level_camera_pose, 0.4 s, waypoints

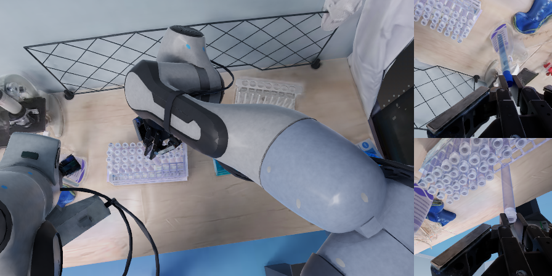R -148 761 223, -32 83 -46, 83 0 -56, 15. L -311 606 130, -26 90 34, -80 0 -59, 12. Camera 979, 0 94 33, 100 0 0
R463690306468583454583500444015 L422652283474590534420500441012

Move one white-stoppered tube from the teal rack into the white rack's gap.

R463696305466583455583503444000 L422652283475590534419500441000
